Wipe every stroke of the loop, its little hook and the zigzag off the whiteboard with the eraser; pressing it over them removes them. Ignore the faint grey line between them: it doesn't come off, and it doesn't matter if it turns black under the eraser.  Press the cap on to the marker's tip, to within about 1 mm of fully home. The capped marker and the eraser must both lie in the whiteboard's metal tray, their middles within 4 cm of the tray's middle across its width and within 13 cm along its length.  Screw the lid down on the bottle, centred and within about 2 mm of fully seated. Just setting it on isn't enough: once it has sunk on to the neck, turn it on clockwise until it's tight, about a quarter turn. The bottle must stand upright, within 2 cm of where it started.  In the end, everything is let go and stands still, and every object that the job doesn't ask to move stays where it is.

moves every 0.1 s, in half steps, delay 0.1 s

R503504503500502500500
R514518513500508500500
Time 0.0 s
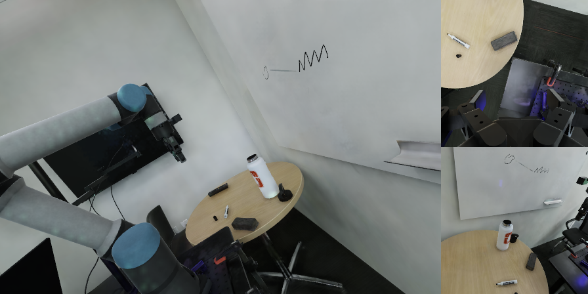C510 R439531452499600501541501409085

R528540528500518500500
R544568544500528500500
R558600559498540500500
R568630572498552500500
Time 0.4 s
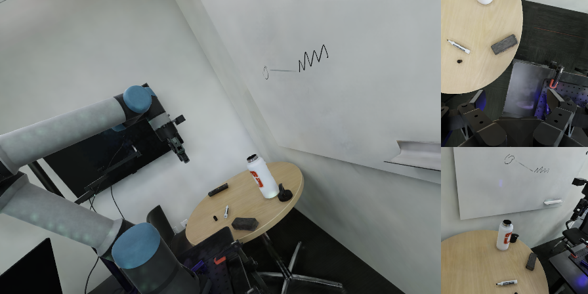C510 R443534455500600501535501406085

R572658579498562500500
R572684581498570500500
R565706578499576502500
R555720571499580502500
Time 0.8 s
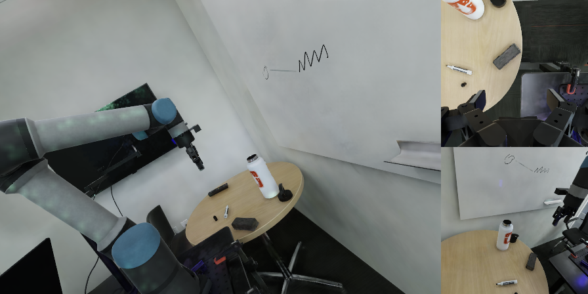C510 R452551465500600501511501401085

R542730560499582502500
R526732547498582500500
R513728534498582500500
R499718521498578500500
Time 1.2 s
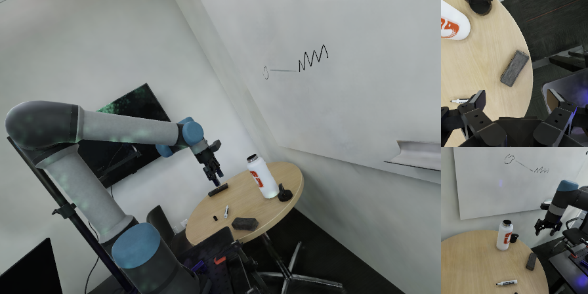C510 R458578473500600501477501403085

R488702509498574500500
R479680499498566500500
R475654492498558500500
R475624490498546500500
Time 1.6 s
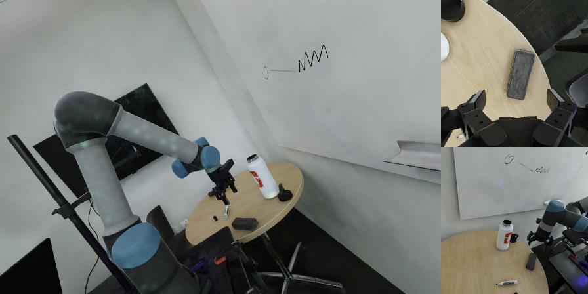C510 R458602475500600500448501414085

R479590489498534500500
R483558490500522502500
R487534491500512502500
R490520492500506502500
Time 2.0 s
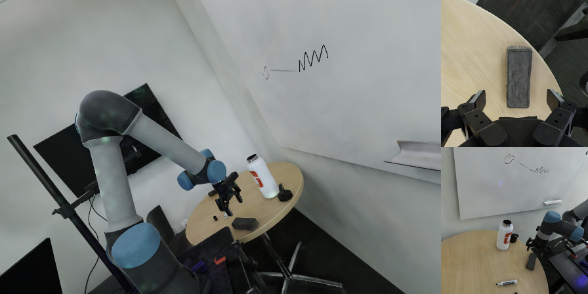C510 R456613475501600500435501424085

R492512494
R495508495
R495506495
R495504495
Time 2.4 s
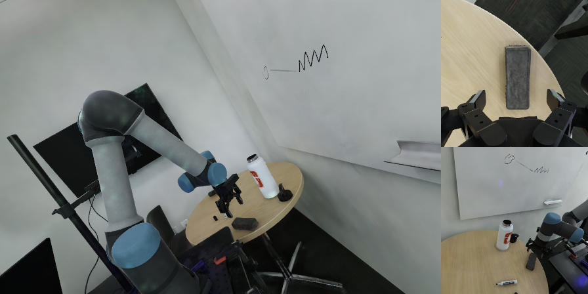C510 R456615475500600501434501425085

R497504497
hold
hold
hold
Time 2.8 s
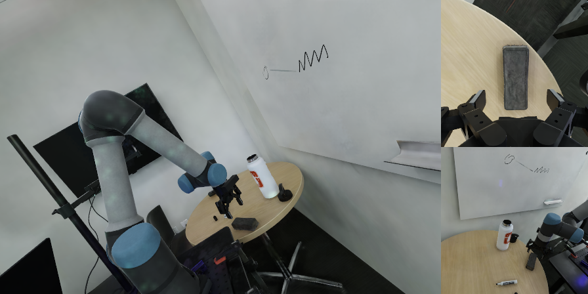C510 R455616474500600500434500425085

hold
hold
R502510500500502500479
R502522500500502500479
R503534497500502500479
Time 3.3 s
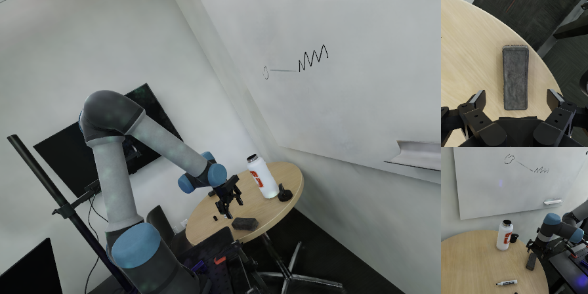C510 R455616474500600500434500425085

R503542497
R503546495500502500492
R503548495
R503548495
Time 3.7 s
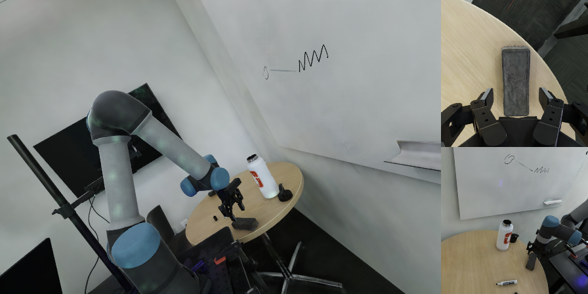C510 R456621474500600500433500426064

R503548495500504500500
R501542498
R501536498
R500528498
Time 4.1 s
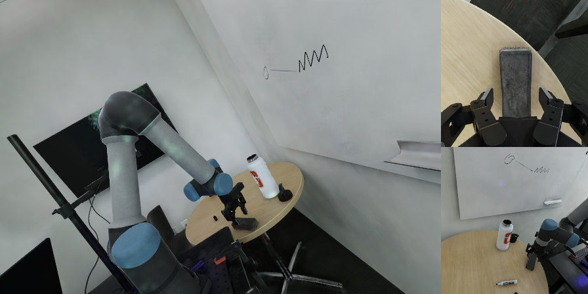C510 R456626473500600500432500426064

R500522500
R500514500
R500508500
R500504500
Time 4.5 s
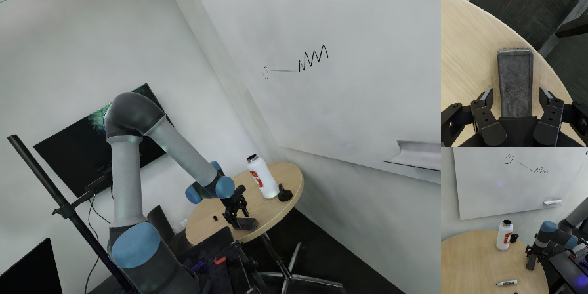C510 R456629473500600500432500427064

hold
R500500500500500500460
R500500500500500500460
R500500500500500500460
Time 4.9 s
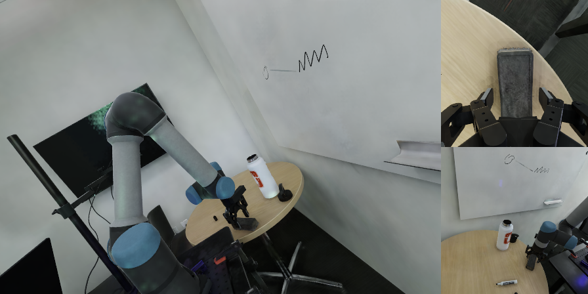C510 R456629473500600500432500427064

hold
R500500500500500500460
R500500500500500500460
R500500500500500500460
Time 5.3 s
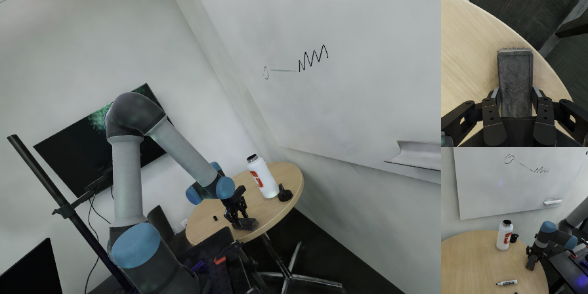C510 R456629473500600500432500427042

R500500500500500500460
R500500500500500500460
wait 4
R500474500
R500450500
R500426500
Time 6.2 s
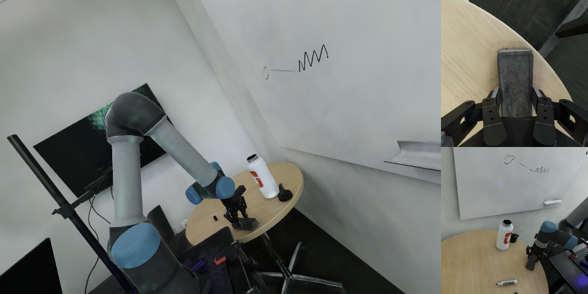C510 R456629473500600500432500427042

R500410500
R500426500
R500446500
R500468502
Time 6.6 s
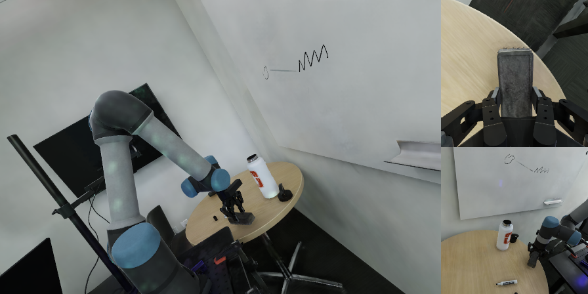C510 R456620473499600500432500427042

R502482501
R503490503
R502498501
hold
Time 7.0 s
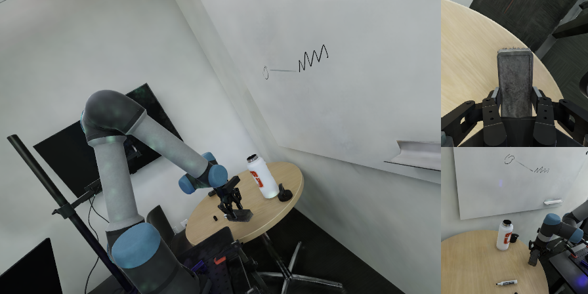C510 R456617473500600500432500427042

R500504502
R500506502
R500506500
R500506500
hold
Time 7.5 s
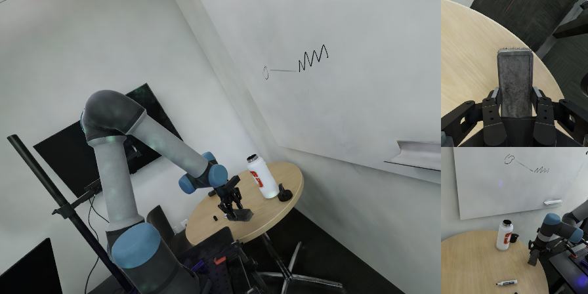C510 R456617473500600500432500427042

hold
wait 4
R504496501499496496490
R517488504501490489490
R540474511503480479490
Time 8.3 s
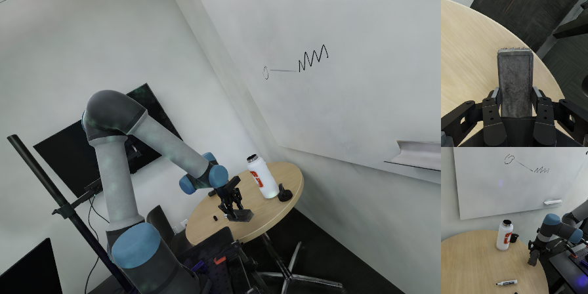C510 R456617473500600500432500427042

R567456518504470466490
R591434524504460451490
R613408531503450437490
R631378535501444423490
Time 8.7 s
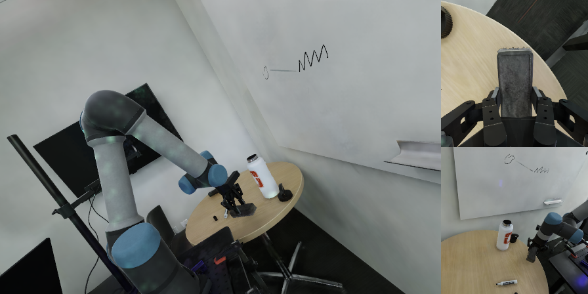C510 R463613475512599502441509420042

R643348534496440412490
R644316530490440404490
R639288518484444397490
R627264505479452394490
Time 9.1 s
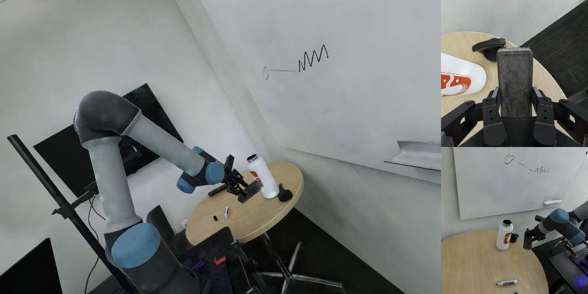C510 R480597479544589508469524408042

R591312500483466418490
R575300487479474419490
R559292473477482419490
R547276457473488416490
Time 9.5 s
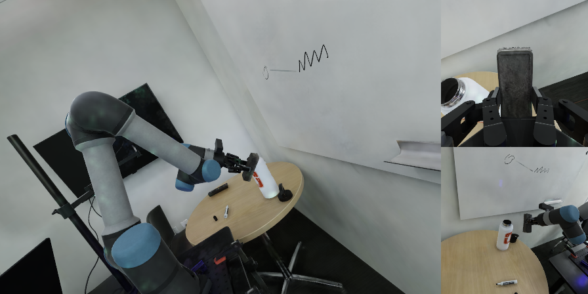C510 R493573479573567512495523403042

R532266440470496415490
R517274428471504419490
R502292417473510426490
R489318416476514438490
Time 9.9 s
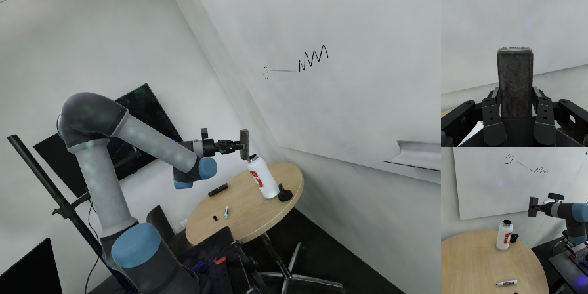C510 R498546473591539509504511401042

R482348420481516449490
R478380429486516460490
R480414447491512471490
R487444464494508483490
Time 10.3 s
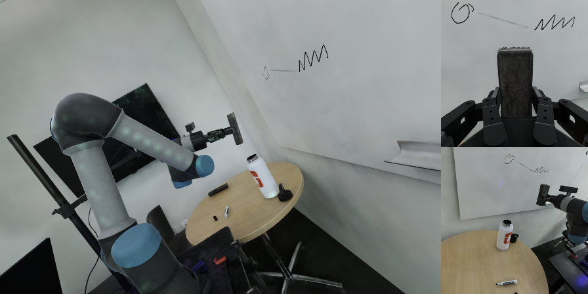C510 R497527463598518500500502400042

R491468480498504490490
R495482489
R497490495
R498492499
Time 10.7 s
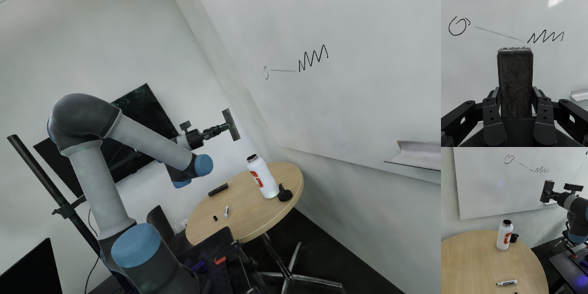C510 R496522460599513498498500400041

R498494499
R498496499
hold
hold
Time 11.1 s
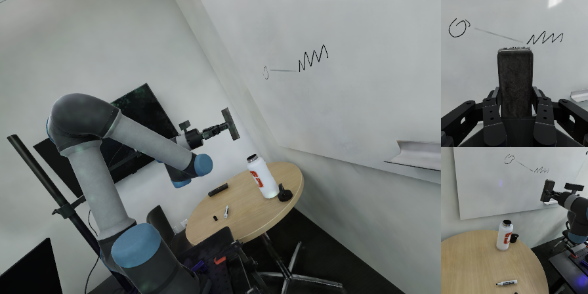C510 R495521460599512498498500400041

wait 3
R506500509
R522492530
R548482560500496498490
R578468598501492498490
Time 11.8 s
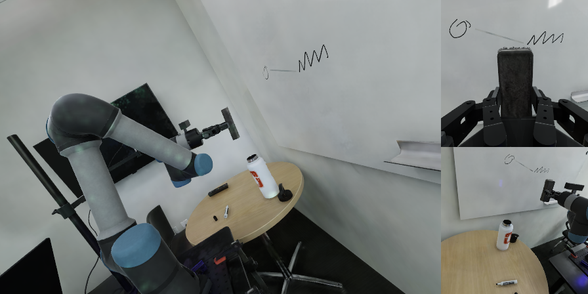C510 R496521461599512498498500400041

R606456634501488496490
R632442663500486494490
R651432682500484492490
R665426693501482489490
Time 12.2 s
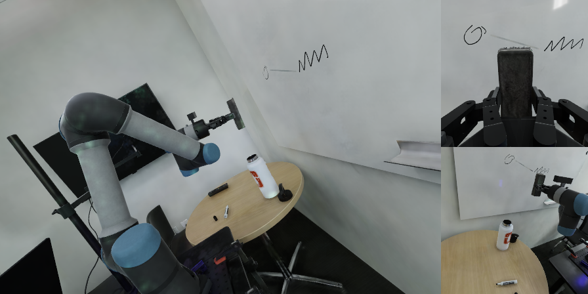C510 R507516475599510502502501400041

R629442651500486492490
R631440650500486492490
R630438647500486492490
R635434649500486492490
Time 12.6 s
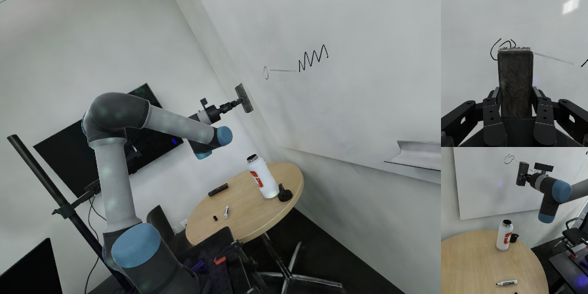C510 R524508496599506509509501400041

R633432644499484490490
R623438628499486490490
R603448606500488492490
R577462577500492494490
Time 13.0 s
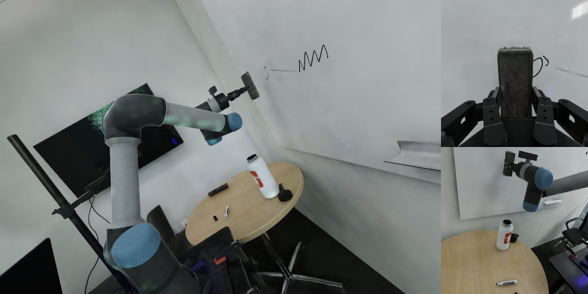C510 R539500513599502515515501401041

R552478549499494496490
R532488527
R520496514
R512500507
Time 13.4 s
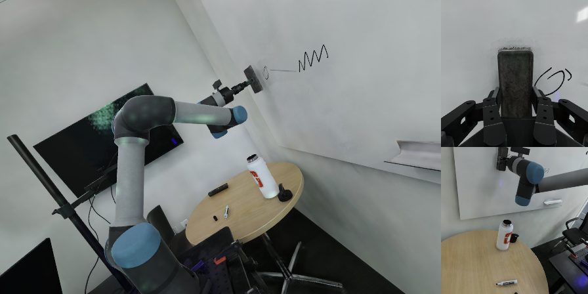C510 R546496520598500518518500402041

R509502504
R507504502
R506504500
R504502499
